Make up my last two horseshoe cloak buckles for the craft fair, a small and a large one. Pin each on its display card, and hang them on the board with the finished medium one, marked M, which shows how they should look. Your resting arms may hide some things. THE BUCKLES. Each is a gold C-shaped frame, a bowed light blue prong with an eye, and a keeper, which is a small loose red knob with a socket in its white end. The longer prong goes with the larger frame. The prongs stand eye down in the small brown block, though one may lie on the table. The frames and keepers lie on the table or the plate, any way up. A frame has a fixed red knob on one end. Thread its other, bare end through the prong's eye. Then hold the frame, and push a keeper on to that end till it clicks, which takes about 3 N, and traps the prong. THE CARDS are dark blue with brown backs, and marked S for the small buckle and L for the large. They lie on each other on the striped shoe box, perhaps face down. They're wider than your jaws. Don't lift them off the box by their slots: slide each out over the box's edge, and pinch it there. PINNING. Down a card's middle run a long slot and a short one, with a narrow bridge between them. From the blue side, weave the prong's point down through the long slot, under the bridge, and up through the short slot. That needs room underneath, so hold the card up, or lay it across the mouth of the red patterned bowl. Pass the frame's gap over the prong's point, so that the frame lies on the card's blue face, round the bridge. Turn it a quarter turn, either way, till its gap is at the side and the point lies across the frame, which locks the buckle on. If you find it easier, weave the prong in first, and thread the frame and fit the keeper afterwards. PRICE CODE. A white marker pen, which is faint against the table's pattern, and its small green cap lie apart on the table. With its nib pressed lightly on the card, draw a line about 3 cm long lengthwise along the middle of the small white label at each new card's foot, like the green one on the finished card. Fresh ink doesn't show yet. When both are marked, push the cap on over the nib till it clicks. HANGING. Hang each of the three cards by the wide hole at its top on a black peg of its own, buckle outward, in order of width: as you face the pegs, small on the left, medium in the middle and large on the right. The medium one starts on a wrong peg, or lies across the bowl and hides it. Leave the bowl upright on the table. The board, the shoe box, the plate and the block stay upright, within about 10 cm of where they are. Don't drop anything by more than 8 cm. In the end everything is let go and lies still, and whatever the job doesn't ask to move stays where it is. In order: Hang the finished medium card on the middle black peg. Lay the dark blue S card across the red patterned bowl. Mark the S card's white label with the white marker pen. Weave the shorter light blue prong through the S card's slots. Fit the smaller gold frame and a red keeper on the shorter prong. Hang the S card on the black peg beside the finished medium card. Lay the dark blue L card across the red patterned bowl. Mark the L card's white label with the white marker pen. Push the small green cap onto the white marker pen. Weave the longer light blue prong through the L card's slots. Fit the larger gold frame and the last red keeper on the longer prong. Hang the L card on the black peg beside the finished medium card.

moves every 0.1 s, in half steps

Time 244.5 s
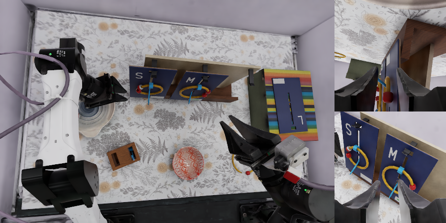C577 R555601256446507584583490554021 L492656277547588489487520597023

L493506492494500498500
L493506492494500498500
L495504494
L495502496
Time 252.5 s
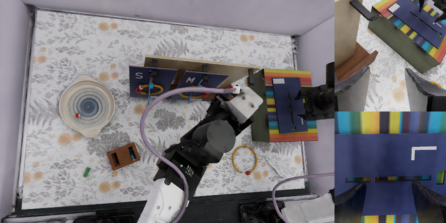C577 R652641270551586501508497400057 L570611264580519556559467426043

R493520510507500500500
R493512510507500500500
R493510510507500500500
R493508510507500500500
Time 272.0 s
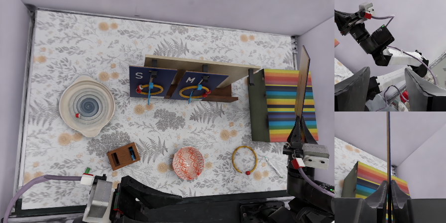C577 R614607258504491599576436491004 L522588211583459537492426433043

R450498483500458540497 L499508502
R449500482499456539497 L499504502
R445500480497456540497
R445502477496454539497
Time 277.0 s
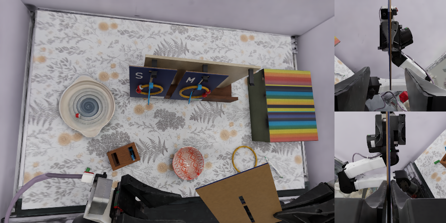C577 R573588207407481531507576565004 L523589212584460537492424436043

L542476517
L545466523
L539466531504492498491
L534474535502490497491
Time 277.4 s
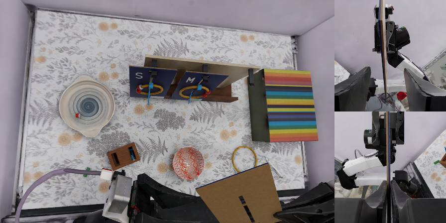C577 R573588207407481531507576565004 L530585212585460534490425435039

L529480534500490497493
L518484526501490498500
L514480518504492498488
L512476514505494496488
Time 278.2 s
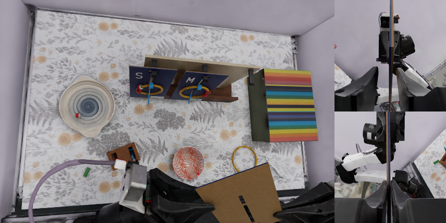C577 R573588207407482531507576565004 L536584217584461538493423436023

L510478507507496498500
L506482505507498498500
L504484501506498499500
L504480498507498498500
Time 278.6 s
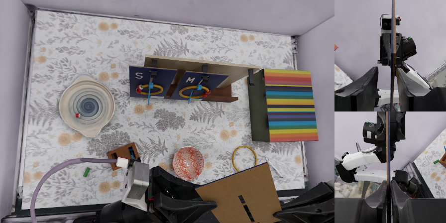C577 R573588207407482532507576565004 L536584218584461539494423437023

L502480497507498498500
L503482500505500496500
L501484498
L501488498
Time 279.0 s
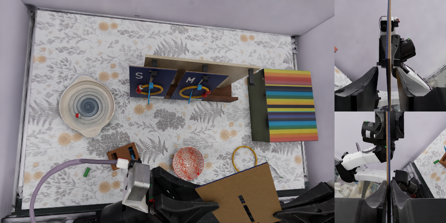C577 R573588207407482532507576565004 L537582218583460539493424436023

L501492496
L499492494
L498494496
L498496499
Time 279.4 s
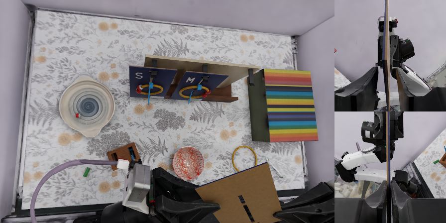C577 R573588207407482532507576565004 L537582218583459538493424435023

hold
hold
hold
hold
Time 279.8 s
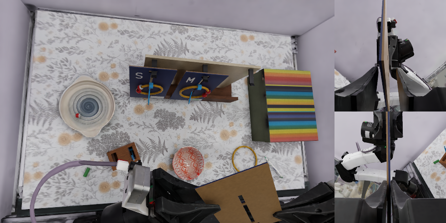C577 R573588207407482532507576565004 L537581218583458538492425434023

hold
L500502500499500502476
L500502500499500502476
L501502498499500502486
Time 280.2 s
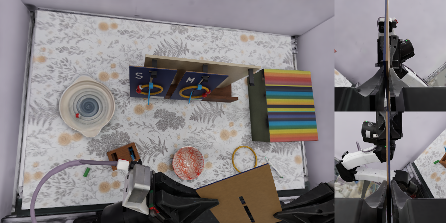C577 R573588207407482531507575565004 L537581218583459538492425434004

hold
L502504501
L500504503
L500504503
L500504503
L502504501
L502504501
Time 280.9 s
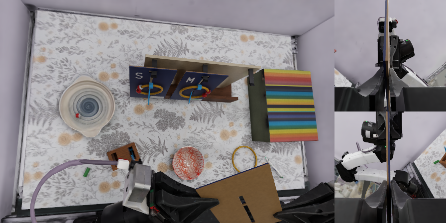C577 R573588207407482532507576565004 L537581218583459538493425435004

L502504501
L499504502
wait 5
R500498500500500500527
R500498500500500500527
R500498500500500500523
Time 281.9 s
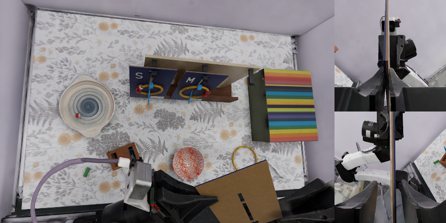C577 R573588207407482532507576565029 L537583219584461539494423436004

L499494494
L499492494
L499492494
L499492494
R526492505 L499492494
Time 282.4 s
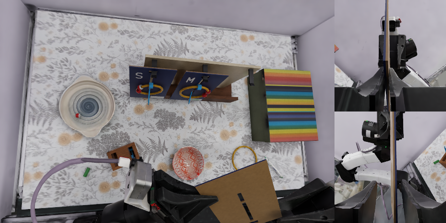C577 R573588207407482532507576565030 L537583219584461539494423436004

R553486509 L498494496
R574478510 L498496499
R578474498500490500500
R552510496500488490500
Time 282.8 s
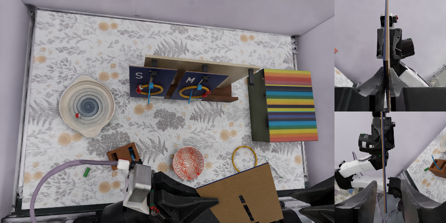C577 R586584213410480540512575565030 L537582218583459538493425434004

R532550501500490480500
R515582506500494470500
R508572506501496476500
R516580519499502474500
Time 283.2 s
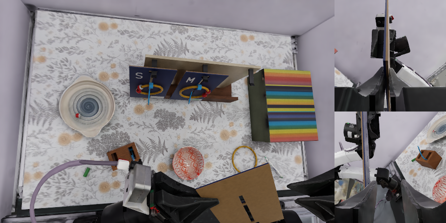C577 R589592215408489538520572567030 L537581218583459538493425434004

R519584524500506473500
R526596529501508471500
R520576520501506476500
R524574518503504475500
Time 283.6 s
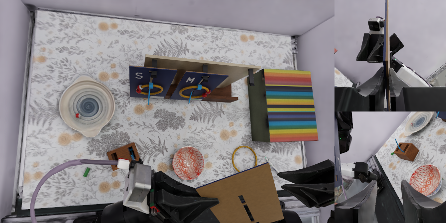C577 R592604219410500543532567567030 L537582218583459538493425435004

R529576519503506472500
R536582522505508469500
R526562515503506475500
R531566508505506474500 L514516501506496505496
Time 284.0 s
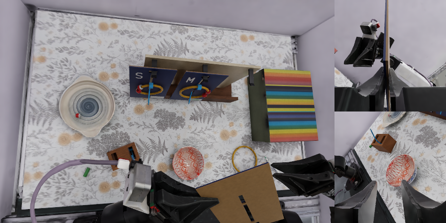C577 R597614223413509548543562565030 L537582218583459538493425435004

R536566505504506471500 L530532503513492512496
R547572507505508466500 L542544504521486518496
R550574503505506464500 L543548509527480520496
R552580496502504464500 L540548517531474523496
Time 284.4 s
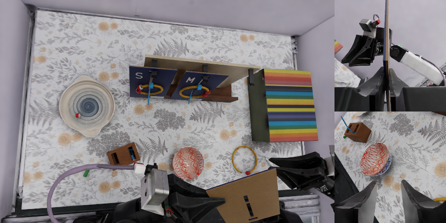C577 R605627225419523554557553563030 L544587216586462535498430429004

R553574492502504464500 L536544519531472523496
R556568484503502462500 L531540518533472522496
R560562480503498462500 L530538517533472522496
R559556477503496462500 L527538517533474522496
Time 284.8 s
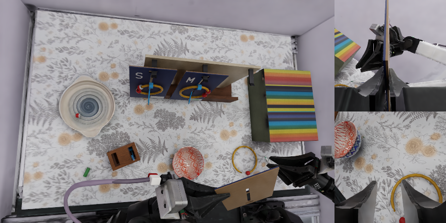C577 R615639224428538557569542559030 L550593217586466537511441420004

R562552474500494463500 L526534515533474522496
R561550468500492463500 L525530513533474522496
R564544468502492464500 L523528512533474522496
R567540463501490466500 L522526511533474522496
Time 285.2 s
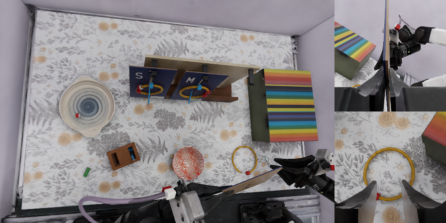C577 R626649221437552557576528559030 L555597216586469539522454414004

R567538460498490466500 L519524511533474522496
R568534458498488466500 L517524510533474522496
R544520468499488477500 L509516512527480517496
R543518465498486479500 L508516513527480517496
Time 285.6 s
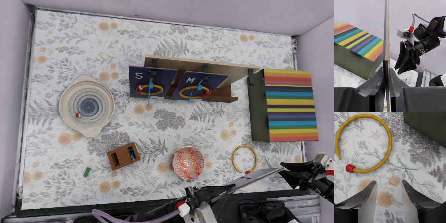C577 R636655216445563556579516559030 L558600216586471542532466411004

R543516465497488480500 L506514512524480518496
R549516464497490480500 L510514507524482518496
R542512467498490483500 L510510503522484517496
R525504476498490489500 L505506506519486511496
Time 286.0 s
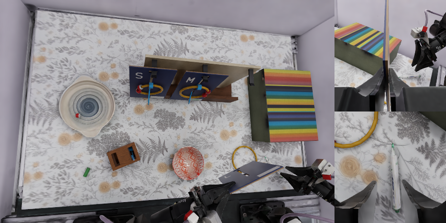C577 R646659211453570553578506562030 L560603216585474545540478411004

R515506484498492493500 L504504508519486511496
R507508488498494496500 L502500507520488510496
R506510489 L505500504520490510496
R504510491499498502500 L503498502518490509496
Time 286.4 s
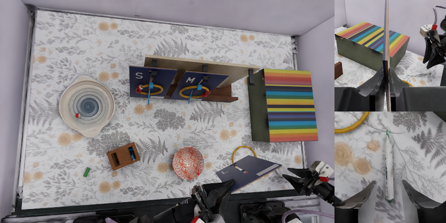C577 R649661209456574551576501565030 L561605217585476547545486412004

R502512491499498502500 L503496502517492508496
R499512492 L502492501515492506496
R497514490499500504500 L503492502515492506496
R493518490498500506500 L504494501515492506496
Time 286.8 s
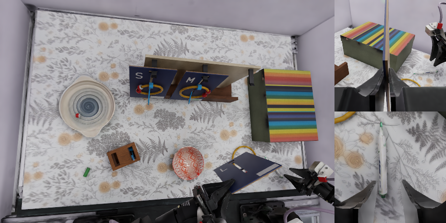C577 R652662209458575551576498565030 L561605217584476548548491413004

R487514490497500508500 L504492501514494505496
R483508492497500510500 L500490503510496503496
R482504494499502512500 L499486502509496502496
R480504493498502513500 L499484502507498500496
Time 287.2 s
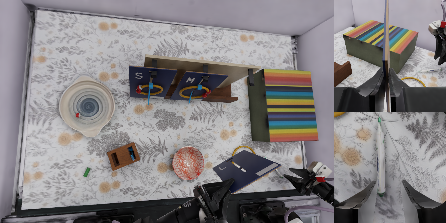C577 R653664208459576550575496566030 L562607217584478549549495413004

R479502495498502513500 L499484502506498499496
R478502493498502513500 L500484500507500498496
R478502493499502512500 L500482500
R479500495499502512500 L501482498
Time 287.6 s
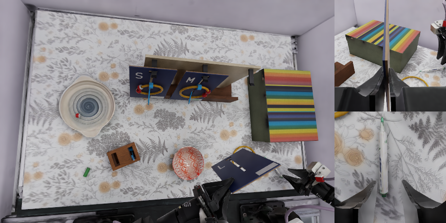C577 R652665208458576549575499566030 L562607217584478550550497414004

R484498498500502510500 L501482498
R490494503501502506500 L501484498
R495494504 L501484498
R498496503 L500488497
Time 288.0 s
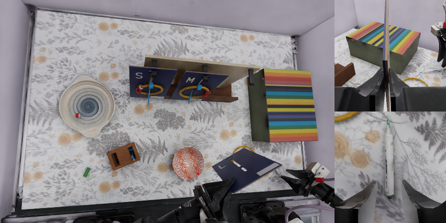C577 R650665207456575549575501566030 L562606217584477549550497414004

R499496504 L500490497
R500496503 L500494497
hold
hold
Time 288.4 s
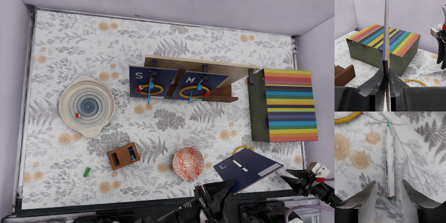C577 R650664207456575550576502565030 L562605217584476549550497414004

hold
hold
hold
hold
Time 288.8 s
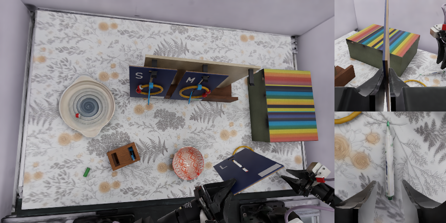C577 R650664207456575550576501565030 L562605217584475549550497413004

L506508499510492510496
L511514498520486520496
L516522499529478529496
L515530506534472535496
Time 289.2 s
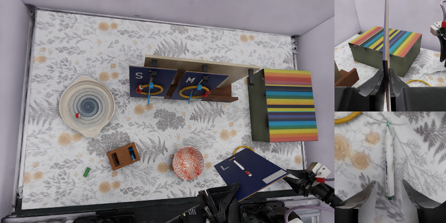C577 R650664207456575550576501565030 L564604214584475549552508415004

L512542514535468541496
L508546516535466543496
L502544514537466545496
L500540513535466546496
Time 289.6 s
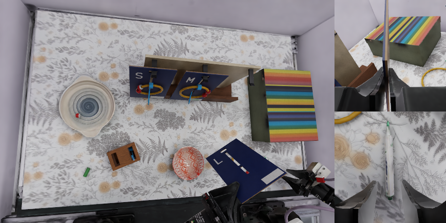C577 R650664207456575550576501565030 L567609213582482555558531424004

L499544512535466546496
L499546512534466548496
L496552509533468549496
L494552508532468551496
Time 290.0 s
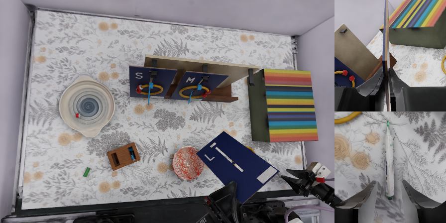C577 R650664207456575550576501565030 L568615212578489562556555438004

L491548506530470550496
L490550503530470550496
L487554500529472551496
L486558499528472553496
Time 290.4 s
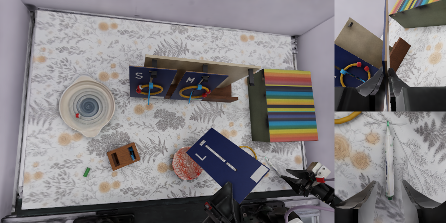C577 R650664207456575550576501565030 L568622210573496568548574453004

L482560497528472553496
L482562494528472553496
L479564492527474555496
L474566491527474555496
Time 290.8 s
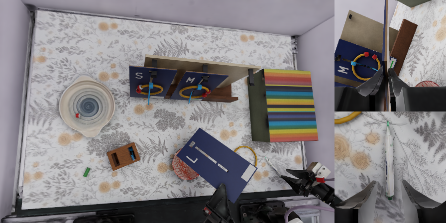C577 R650664207456575550576501565030 L567630207566504575532589467004

L470566490527474555496
L468568489527474555496
L465570487526476556496
L464566488524476552496
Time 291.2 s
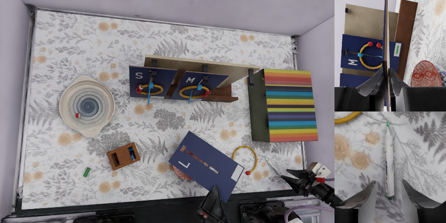C577 R650664207456575550576501565030 L565639204559509581513597480004

L465552494521480543496
L470548500516482532496
L475542504512486524496
L476542505509488519496
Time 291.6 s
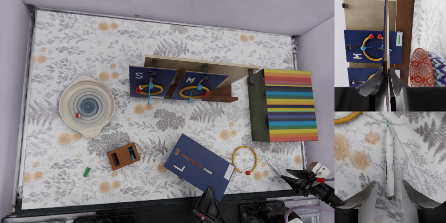C577 R650664207456575550576501565030 L564644202553510584503599487004

L479538502507492518496
L479536502505492516496
L479538502505494516496
L478540503505494516496
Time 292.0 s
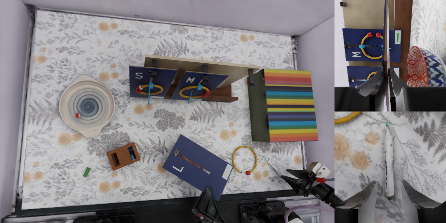C577 R650664207456575550576501565030 L563647202552509585502599488004

L478542503506494519496
L478536503504494518496
L476530505504494518496
L478526506505494516496
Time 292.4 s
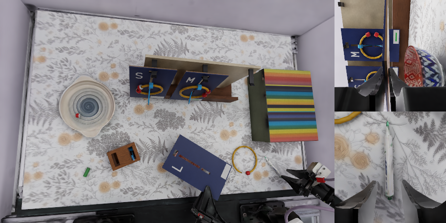C577 R650664207456575550576501565030 L563648202552509585501599489004

L478526506504494515496
L478526506505494516496
L478526506504494518496
L479524505504496515496
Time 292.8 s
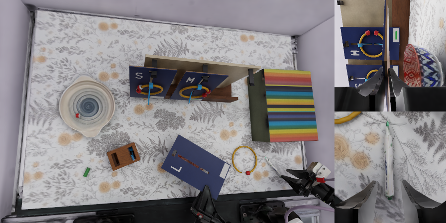C577 R650664207456575550576501565030 L563649202550509586500599490004

L482518504502498514496
L488514503502498511496
L494508501501500506496
hold
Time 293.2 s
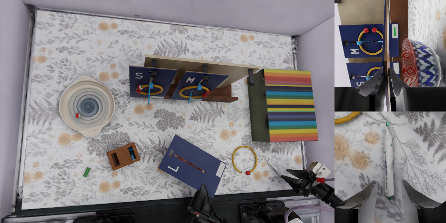C577 R650664207456575550576501565030 L561651202549511587495599491004

hold
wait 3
R496516505
R492530507502498501500
R490538507
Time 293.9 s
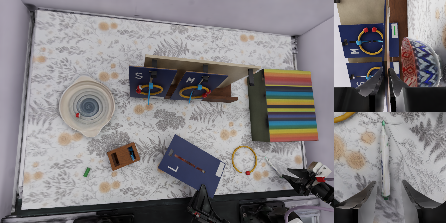C577 R652665208458575551576499565030 L560651202549511587495599491004

R483538502
R479538502
R482534504
R479534505
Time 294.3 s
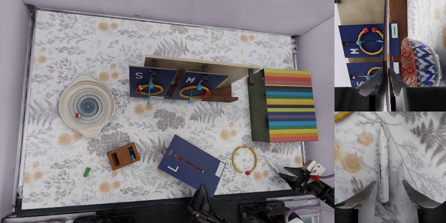C577 R651668209458575551576498565030 L560651202549511587495599491004

R478534503498498506500
R479534502
R479534502
R480530500498500506500
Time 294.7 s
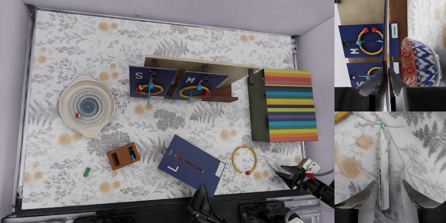C577 R650671210457575550575499566030 L560651202549511587495599491004

R481524499498500506500
R482518497
R481516496498500506500
R480516493497500508500
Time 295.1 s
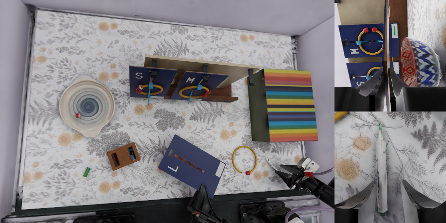C577 R650672211458575551575498566030 L561651202549511587495599491004

R479516492497500508500
R482512494498500506500
R488506499
R496502502
